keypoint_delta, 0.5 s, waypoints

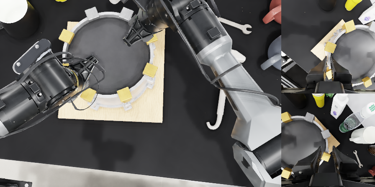R 5 639 304, -26 93 28, 70 -2 71, 31. L -142 665 176, -3 97 26, 73 -15 67, 9. Camera 800, 0 97 22, 100 0 0

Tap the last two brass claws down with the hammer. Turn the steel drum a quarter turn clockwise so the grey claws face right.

R490523509507502497501502491 L499500499495501497508499509
